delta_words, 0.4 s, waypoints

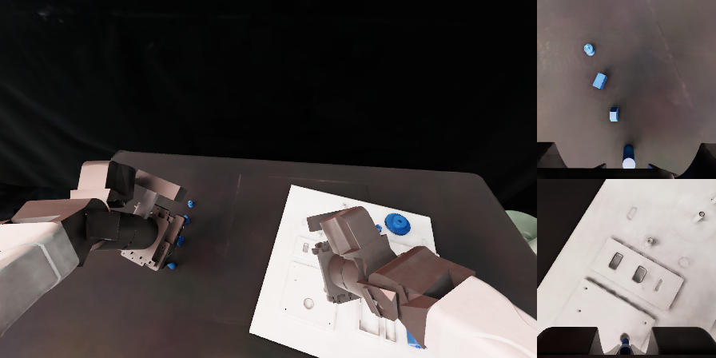R 139 496 122, -9 91 40, 97 0 24, 9. L -212 478 177, 17 91 38, 91 0 -41, 44. Camera 550, 2 78 63, 100 -2 0

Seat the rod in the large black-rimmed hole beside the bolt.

R up 2 tipaway 0 close 9 L right 2 down 8 near 1 tipaway 0 close 1
